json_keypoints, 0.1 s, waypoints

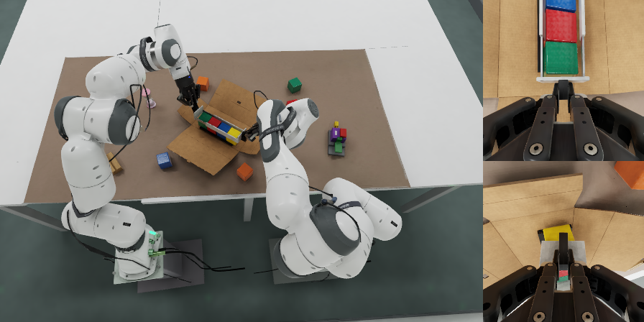R 370 -61 95, 19 61 -77, -80 55 24, 13. L 521 154 87, -44 -23 -87, -78 57 25, 13. Camera -234 -6 1111, 43 -3 -90, -5 -100 1
{"right": {"points": [348.1, -133.8, 188.3, 383.5, -70.1, 91.5, 357.2, -52.2, 99.3]}, "left": {"points": [574.5, 181.7, 191.1, 508.5, 163.6, 91.2, 534.1, 144.8, 83.0]}}

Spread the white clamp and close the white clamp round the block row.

{"right": {"points": [328.6, -137.6, 155.9, 365.3, -78.5, 57.6, 348.2, -66.6, 60.6]}, "left": {"points": [570.9, 214.8, 170.4, 521.0, 187.5, 64.2, 537.6, 176.0, 61.3]}}
